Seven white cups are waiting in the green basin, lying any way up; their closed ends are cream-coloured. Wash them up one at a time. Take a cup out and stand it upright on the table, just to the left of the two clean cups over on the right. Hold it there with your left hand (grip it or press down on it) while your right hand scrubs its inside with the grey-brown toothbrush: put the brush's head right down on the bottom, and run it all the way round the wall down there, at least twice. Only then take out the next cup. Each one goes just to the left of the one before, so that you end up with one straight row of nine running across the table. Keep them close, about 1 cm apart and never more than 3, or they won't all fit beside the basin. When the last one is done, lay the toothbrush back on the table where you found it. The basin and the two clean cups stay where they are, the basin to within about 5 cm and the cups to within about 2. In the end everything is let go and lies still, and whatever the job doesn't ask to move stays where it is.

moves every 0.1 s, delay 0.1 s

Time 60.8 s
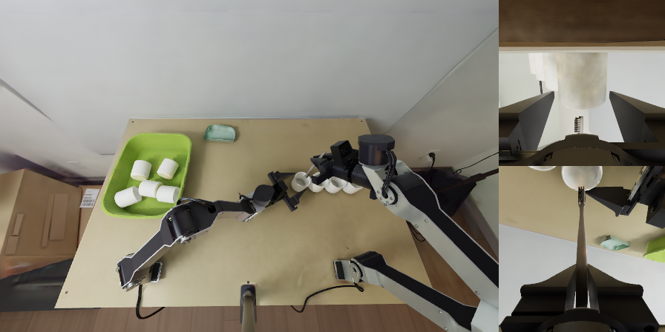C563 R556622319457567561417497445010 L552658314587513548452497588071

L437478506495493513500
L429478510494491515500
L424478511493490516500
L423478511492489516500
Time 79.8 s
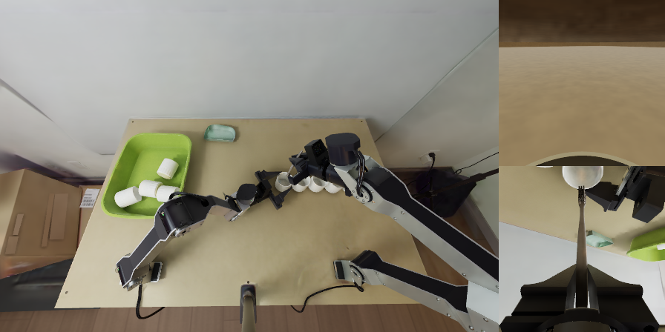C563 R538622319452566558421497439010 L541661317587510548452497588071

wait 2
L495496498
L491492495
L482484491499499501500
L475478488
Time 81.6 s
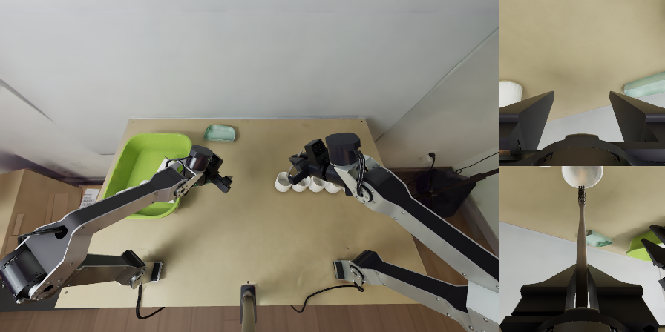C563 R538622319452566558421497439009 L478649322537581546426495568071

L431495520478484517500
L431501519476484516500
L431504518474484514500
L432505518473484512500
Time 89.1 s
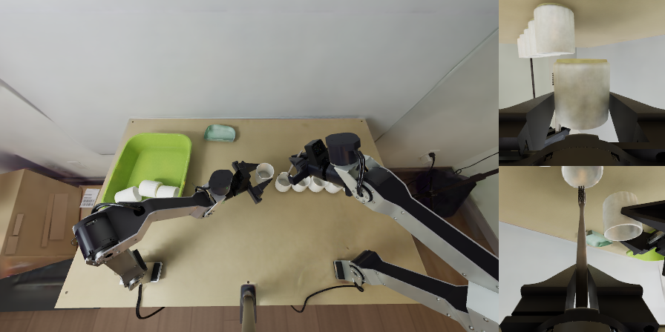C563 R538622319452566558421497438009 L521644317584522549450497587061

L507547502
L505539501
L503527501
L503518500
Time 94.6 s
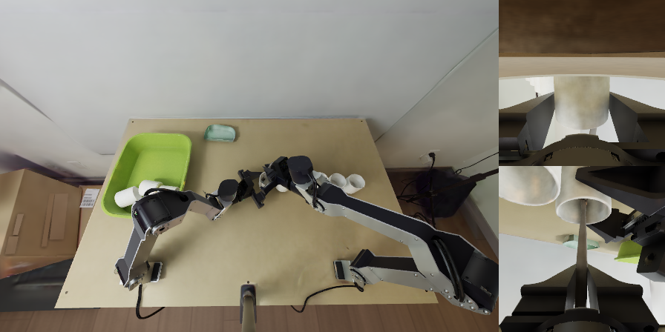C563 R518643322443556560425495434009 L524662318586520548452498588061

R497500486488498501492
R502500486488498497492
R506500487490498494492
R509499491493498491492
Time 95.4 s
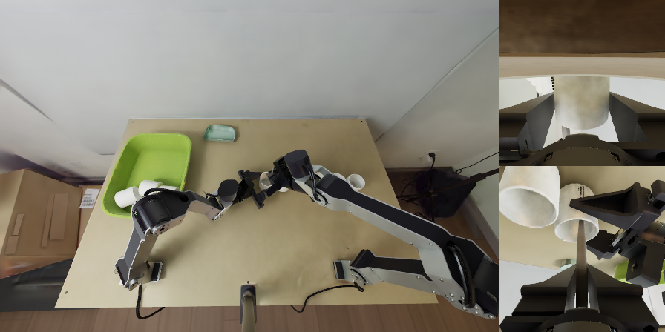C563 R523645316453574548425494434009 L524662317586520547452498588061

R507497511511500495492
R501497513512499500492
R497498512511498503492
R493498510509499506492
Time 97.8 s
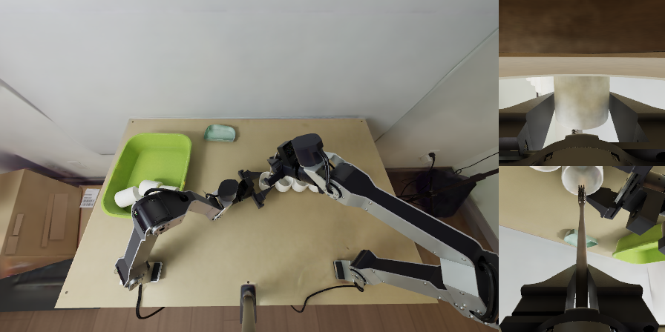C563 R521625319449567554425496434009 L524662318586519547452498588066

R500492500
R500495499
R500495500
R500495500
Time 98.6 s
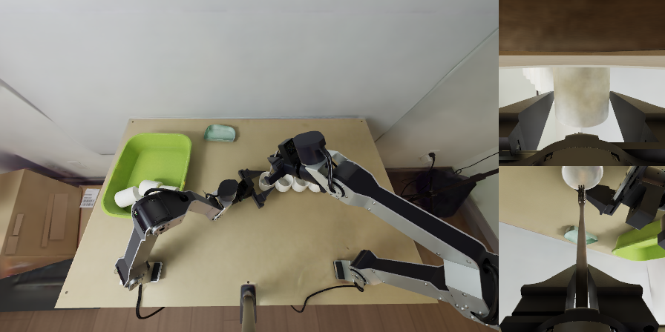C563 R521622319449566555425496434009 L525661318586519547452498588071

hold
L495496497
L491491495
L481482490500499501500
L474474488500498502500
L462473489502496510500
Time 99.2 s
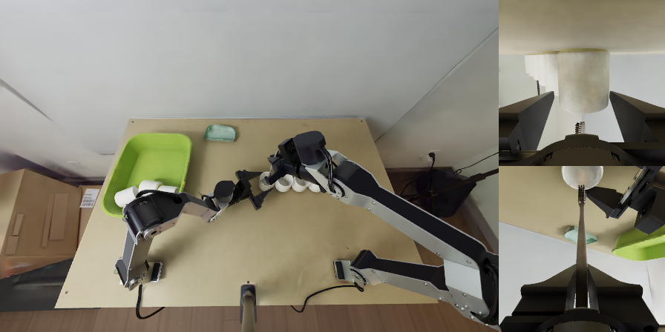C563 R521622319449566555425496434009 L521658315586520547452498588071

L454474491504495518500
L450475494504495522500
L451474495504496523500
L452476497503498524500
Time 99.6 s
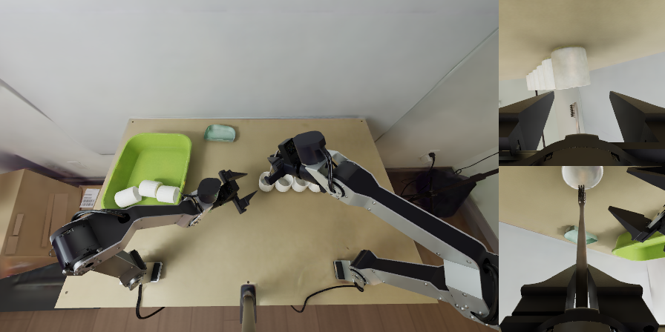C563 R521622319449566555425496434009 L504653311575541551452481586071

L452478497503499525500
L451479498502500526500
L453478499501501526500
L450479498499503528500
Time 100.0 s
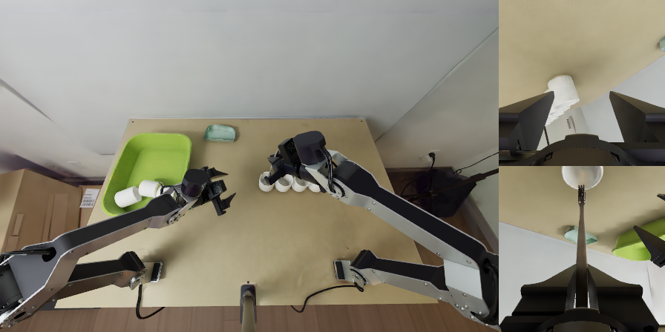C563 R521622319449566555425496434009 L485650308555567550465464587071

L447481498497504530500
L444482498493505530500
L443484497491506530500
L442485497487507530500
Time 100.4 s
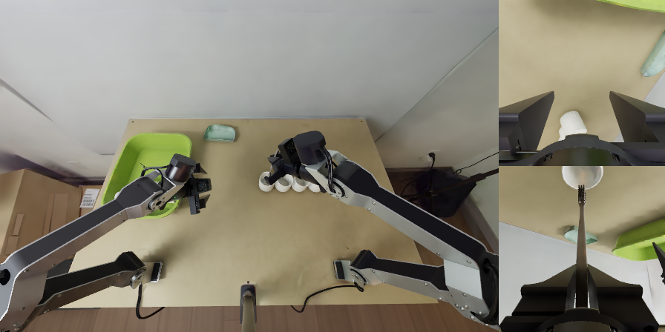C563 R521622319449566555425496434009 L464645306525588540490461591071

L442488496484508529500
L444492497482507525500
L447495497481506521500
L456499498484503515500
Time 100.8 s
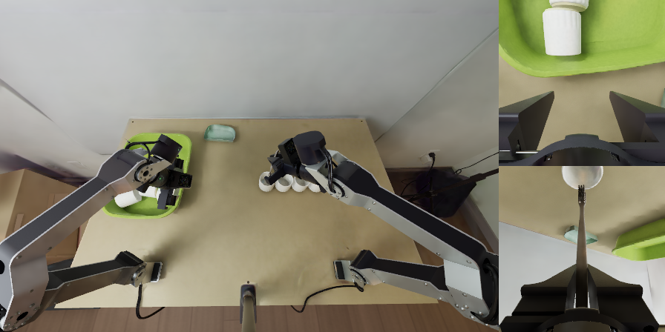C563 R521622319449566555425496434009 L440640303492598517516485597071

L463503498486500511500
L474506498491499507500
L482506499494498504500
L491504499497499502500
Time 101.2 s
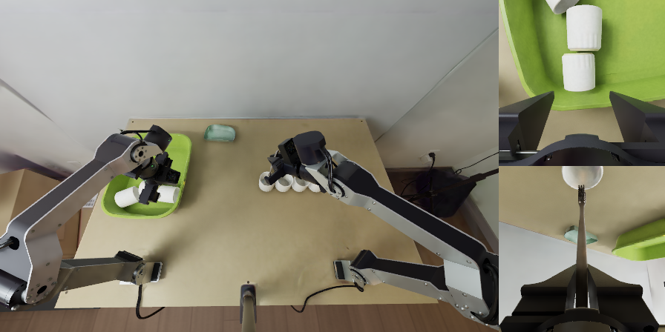C563 R521622319449566555425496434009 L431641303483598505518498598071

L495502499
L497500499
L498500499
L498500499
hold
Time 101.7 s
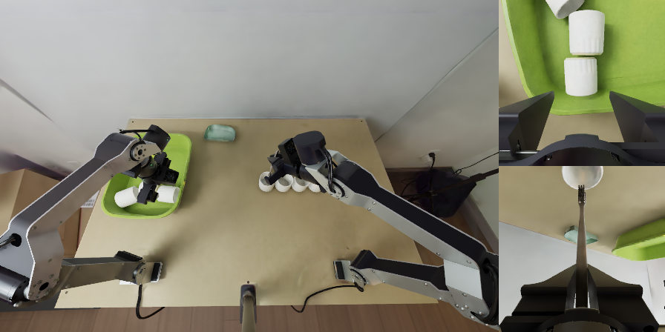C563 R521622319449566555425496434009 L429642303482598503517500599072

hold
hold
L499506500
L499511500
L498525501
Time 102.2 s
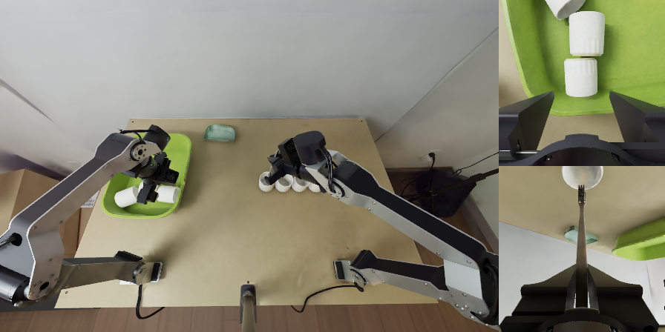C563 R521622319449566555425496434009 L429642303482598503517500599072

L498536500
L497543498499499500500
L496543497
L495538498499498501500
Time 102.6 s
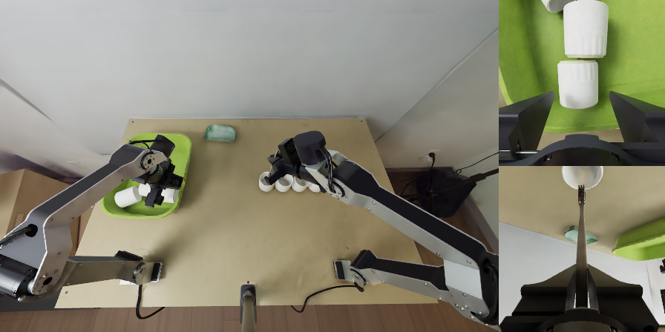C563 R521622319449566555425496434009 L428655304482598504516499599072

L495534498
L496525498499498500500
L497518498
L499509499499499500460
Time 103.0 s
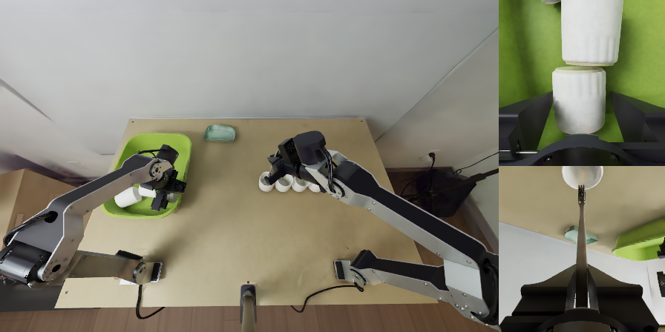C563 R521622319449566555425496434009 L427666304481598503514500599072

L500503500499500500460
L500501500500500500460
L500501500500500499460
L500501500500500500460
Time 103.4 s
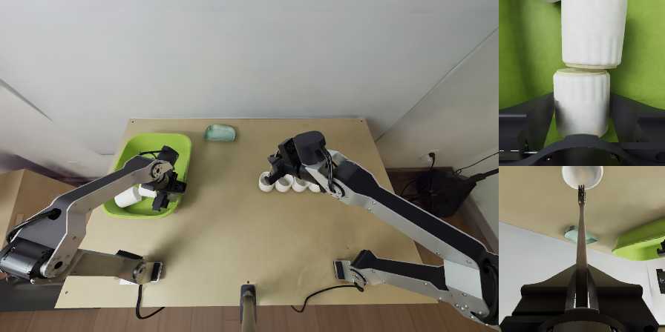C563 R521622319449566555425496434009 L426667304481598502514500599061

L500494500
L501488500
L503471500
L505457504502502499490
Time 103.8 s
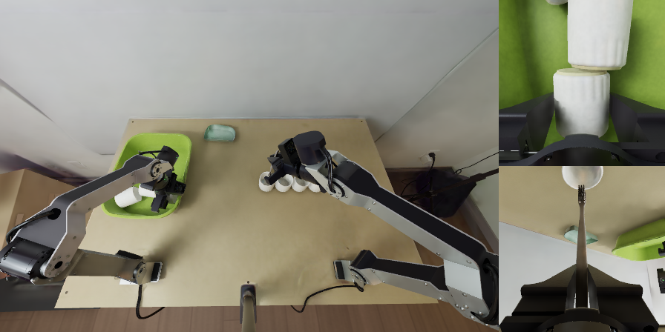C563 R521622319449566555425496434009 L426666302480598499514504599061

L509451507504503499490
L512454507504504499490
L511466506503504499490
L508476505502503499490
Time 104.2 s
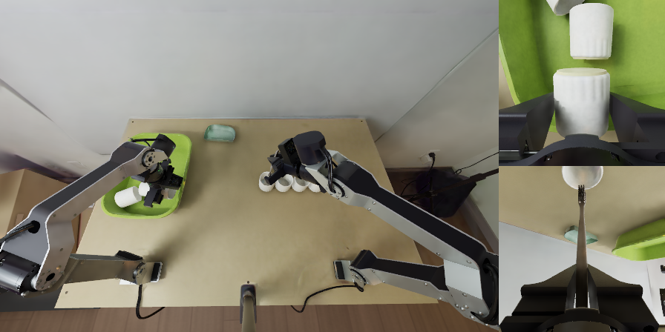C563 R521622319449566555425496434009 L428651303480598500517503599061

L504487503
L503494502
L502497501
L502497500
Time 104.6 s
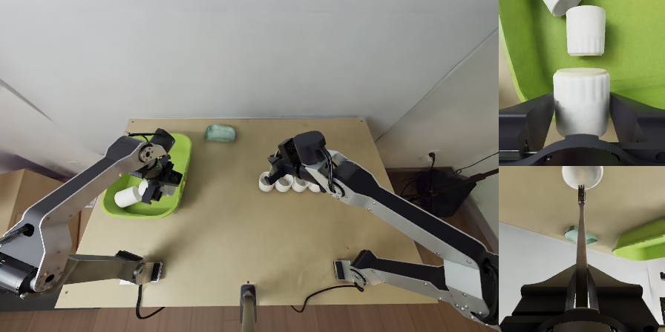C563 R521622319449566555425496434009 L430647304480598501518502598061

L502498500
L502498501
L501498501
L501498501
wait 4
L505499500503498497490
L509498501505497495490
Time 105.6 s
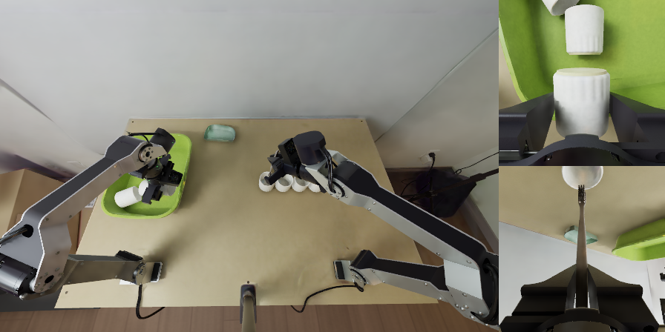C563 R521622319449566555425496434009 L430646304481598502518501598061

L522496504511493489490
L532496505515489484490
L543496506518488477490
L548496506519488473490
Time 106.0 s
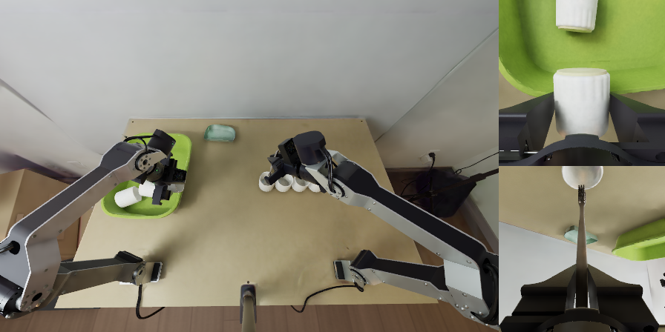C563 R521622319449566555425496434009 L440644306497599517505483598061

L551497506517489470490
L552498506514490468490
L552499506511492466490
L552500505509494465490
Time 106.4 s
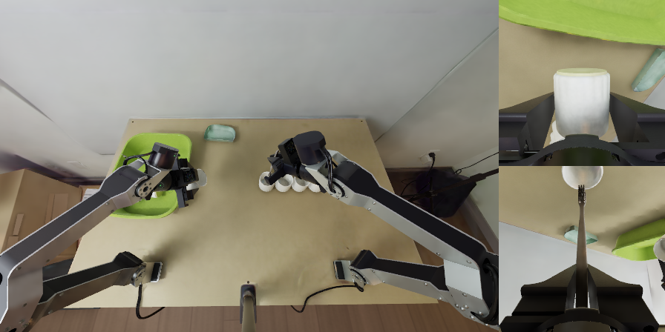C563 R521622319449566555425496434009 L460643310532586540478466591061

L550502505506497466490
L548504504504500468490
L545508504501501471490
L544511504499503473490
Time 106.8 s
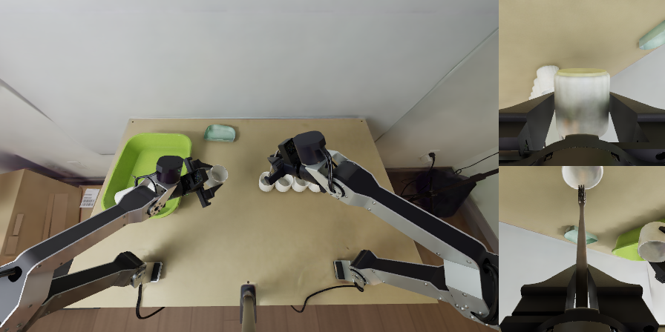C563 R521622319449566555425496434009 L479641313565558549458473587061

L542517504497506476490
L541521504497507477490
L538530505496507481490
L535538504495507484490
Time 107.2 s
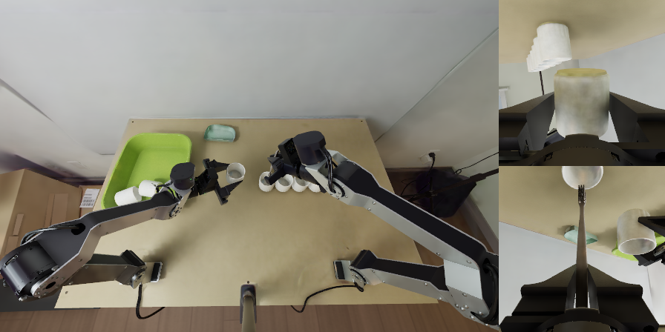C563 R521622319449566555425496434009 L498643315587526543459490590061

L526548504495506491490
L519554504497504496490
L512550503497502499490
L508540502497502500490
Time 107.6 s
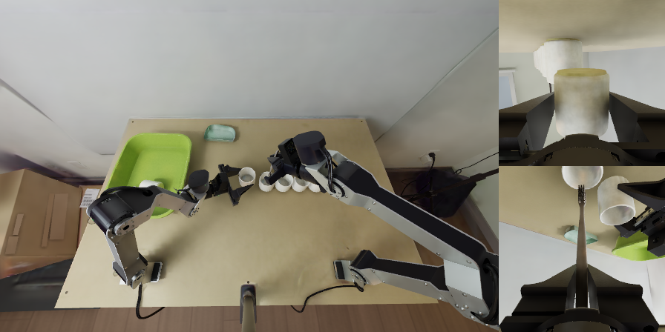C563 R521622319449566555425496434009 L505656317591519537463496593061

R493500499500498500492 L504528501
R485501499500497500492 L502520500
R467504499500493500492 L501511500
R454509499500491499492 L500507499
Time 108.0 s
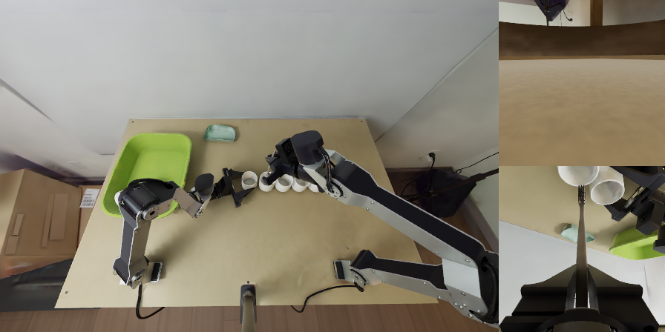C563 R518622319447566554427497432009 L507665318591519536464497593061

R459518499500492499492 L500505499
R470527500499495499492 L499505498
R486540501 L499505498
R495548500 L499505498
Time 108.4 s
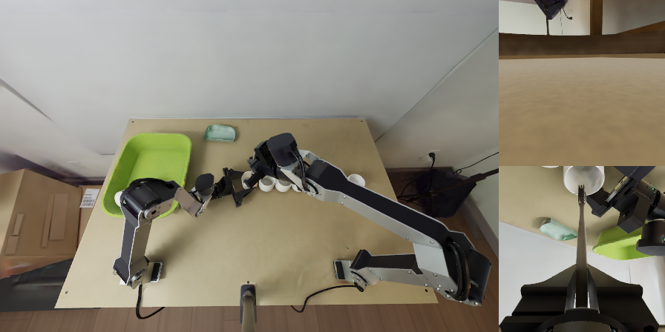C563 R504626319442564550433497426009 L507665318591518536464496593061

R501550497498500498492 L499504499
R502543497498500498492 L500503499
R501530498 L500503499
R501521498 L500503499
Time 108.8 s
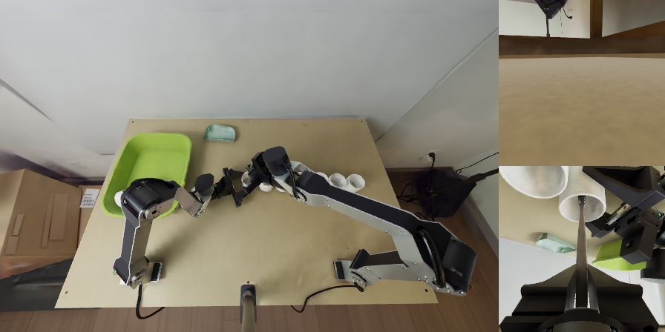C563 R503640319442565549433497426009 L507665318591518536464497593061

R501513499 L500503499
R501507499
R501504499
R500503499
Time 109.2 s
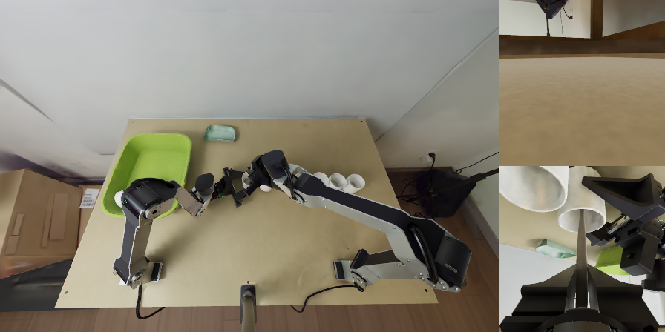C563 R504644319442565549433497426009 L508665318592518536464497593061

R500503499
R500503499
R500503499
R500502499
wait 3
R503499502500500497492
R506497504500501495492
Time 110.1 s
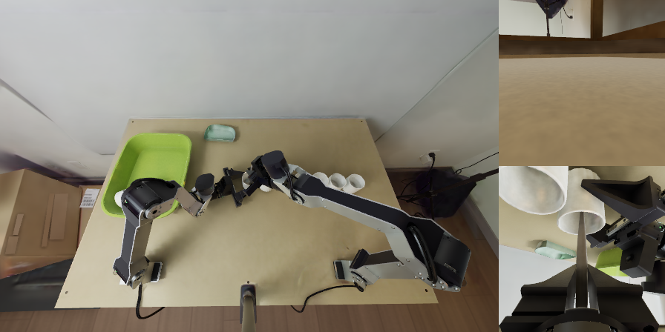C563 R504644319443566549433497426009 L508665318592518536464497593061

R508498509505501493492
R508498513510500493492
R500498511510500501492
R492497509507500509492
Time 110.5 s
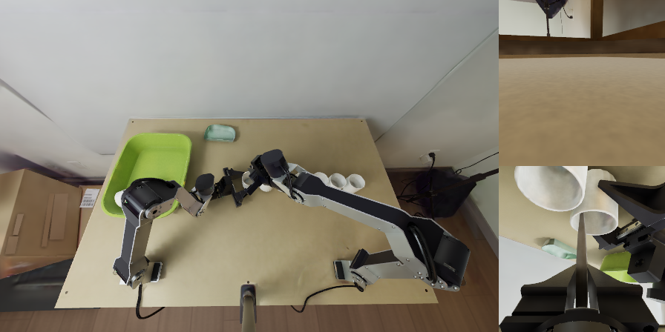C563 R505643321447565554434507426009 L508665318592518536464497593061

R490501503502500511492
R490501499498500511492
R492501495494499509492
R493501492491499507492
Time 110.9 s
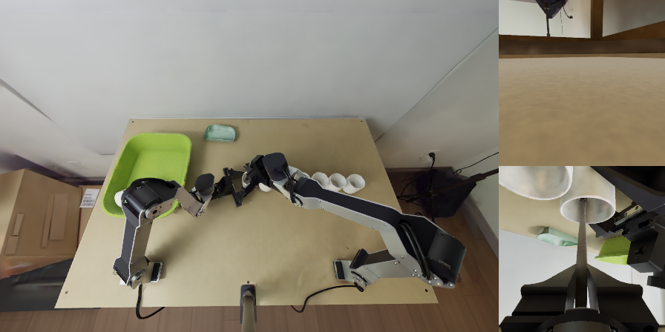C563 R500643322437556554433497426009 L508665318592518536464497593061

R497501490489500503492
R500500487489499499492
R505500488490498495492
R508500488490498493492
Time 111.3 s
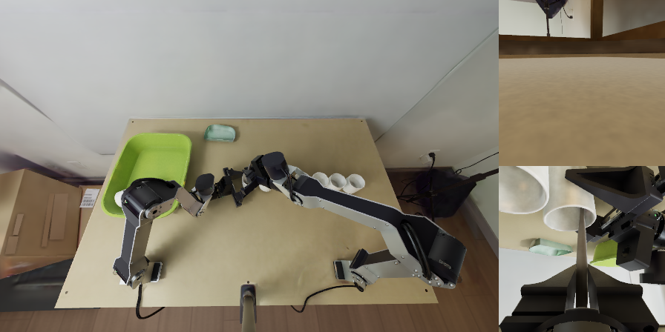C563 R501644318437562547433487427009 L508665318592518536464497593061

R511500493493499490492
R512499496497499488492
R512499502502499489492
R512499505506499490492
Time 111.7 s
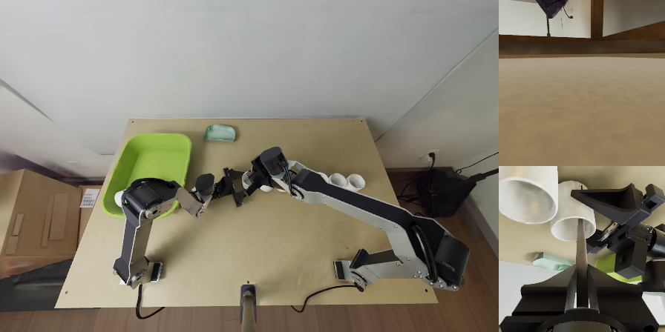C563 R505645316445573541433491427009 L508665318592518536464497593061

R509498510509500493492
R506497512511500495492
R500497513512500500492
R497498512511499504492
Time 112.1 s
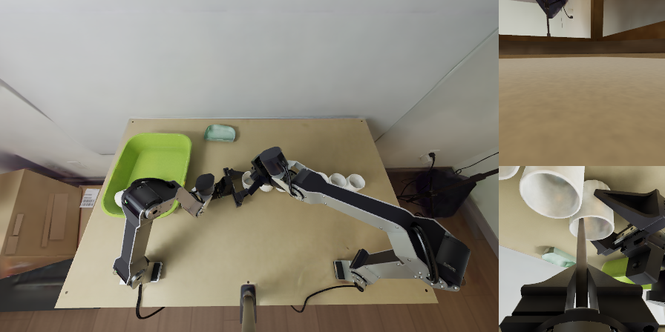C563 R507644320450571550433505426009 L508665318592518536464497593061

R493498509509499507492
R491499507506499509492
R489500503502500511492
R489500500499500512492
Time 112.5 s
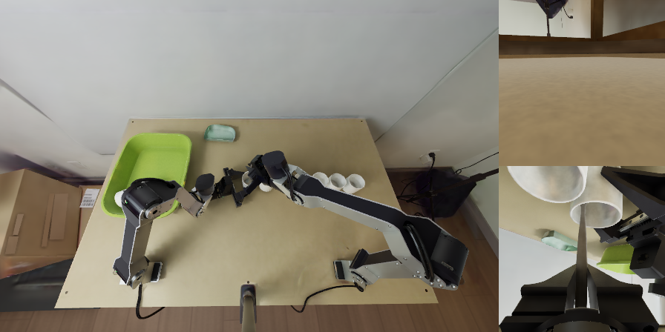C563 R503643323443560556433506426009 L508665318592518536464497593061

R491500495495500509492
R493500492491500507492
R497500489489499503492
R500500487489499500492
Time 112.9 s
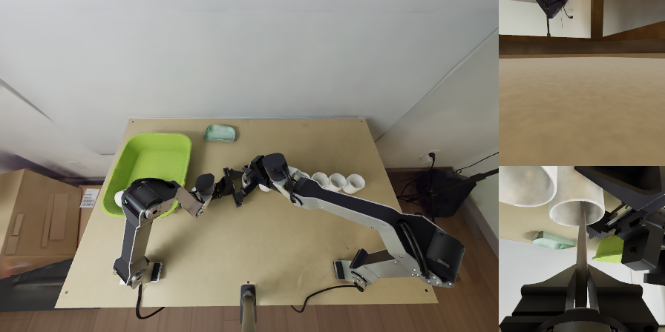C563 R500644320437558551433492427009 L508665318592518536464497593061

R505500487489498495492
R508500488490498492492
R511500492494498490492
R512499496497498489492
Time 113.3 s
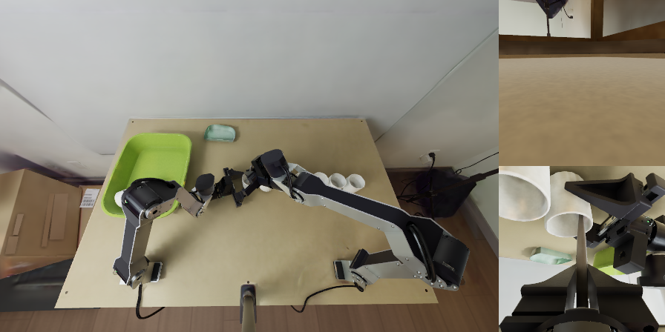C563 R502645316441568543433487427009 L508665318592518536464497593061

R512499502502499489492
R512499506505500489492
R509498511509500493492
R506498512511500496492
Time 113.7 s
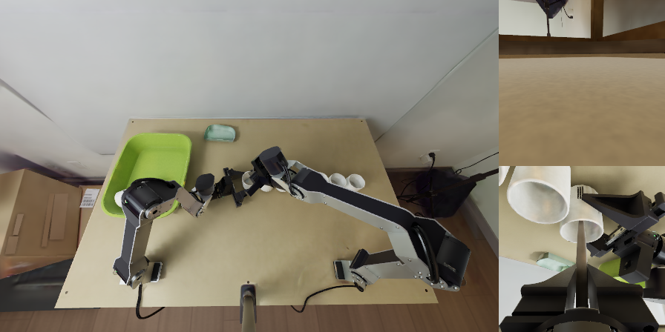C563 R507645317450574544433498426009 L508665318592518536464497593061

R500497514512500501492
R497498512511499504492
R493497510509499507492
R491499507507499509492
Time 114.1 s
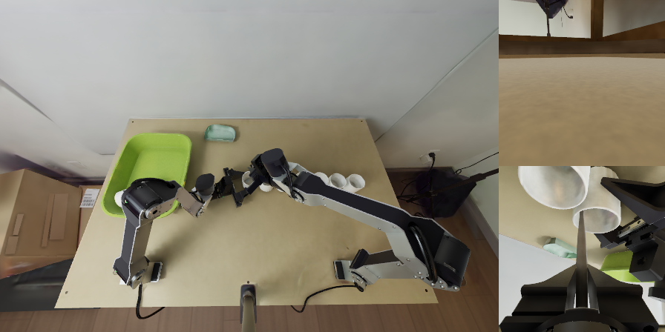C563 R505643322447565554433507426009 L508665318592518536464497593061

R489499503502500511492
R489500500499500511492
R490500494494500509492
R492500491491500508492
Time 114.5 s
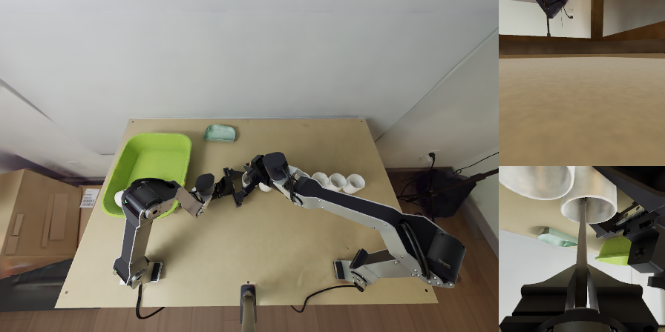C563 R501643322439557555433499426009 L508665318592518536464497593061

R497500489490499503492
R500500487489498500492
R505501487489498495492
R508500488490498492492
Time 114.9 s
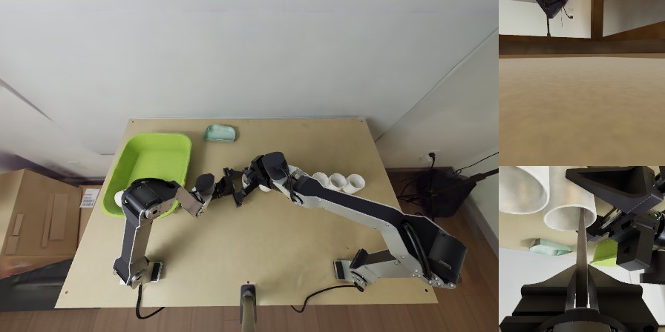C563 R501644318437562547433487427009 L508665318592518536464497593061

R509496496497499491492
R509492504505499491492
R505482508508500496492
R501474508507500500492
